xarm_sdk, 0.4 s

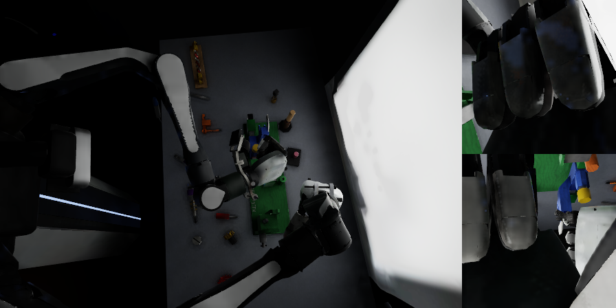R 533 -116 154, -56 -18 -81, -55 -65 53, 89, tips 28 131 69, 31 13 79, 22 72 5, 35 72 -11, 50 70 -24. L 460 113 146, 0 50 -87, 100 -1 -1, 39, tips 36 -103 73, 37 -39 75, 19 -71 12, 34 -70 -2, 41 -78 -26. Camera 358 -130 866, 3 29 -96, 99 -11 0
right.set_servo_cartesian([533.5, -115.6, 154.2, 146.8, 15.1, -50.0])
right.set_gripper_position(800)
right.move_thumb(28.0, 131.3, 69.5)
right.move_index(31.4, 13.5, 78.8)
right.move_middle(21.9, 72.2, 4.6)
right.move_ring(35.0, 72.3, -10.7)
right.move_little(50.5, 69.7, -23.8)
left.set_servo_cartesian([460.5, 112.8, 145.5, -179.2, -30.1, 88.8])
left.set_gripper_position(349)
left.move_thumb(36.2, -103.5, 73.0)
left.move_index(37.0, -39.3, 74.5)
left.move_middle(19.4, -70.6, 11.9)
left.move_ring(34.3, -70.1, -2.3)
left.move_little(41.0, -78.0, -26.3)

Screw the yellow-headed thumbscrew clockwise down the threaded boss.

right.set_gripper_position(843)
right.move_thumb(28.2, 130.4, 69.6)
right.move_index(31.4, 13.6, 78.8)
left.set_servo_cartesian([465.1, 114.0, 127.3, -179.1, -29.9, 109.8])
left.set_gripper_position(396)
left.move_thumb(36.2, -103.2, 73.0)
left.move_index(37.0, -39.4, 74.5)
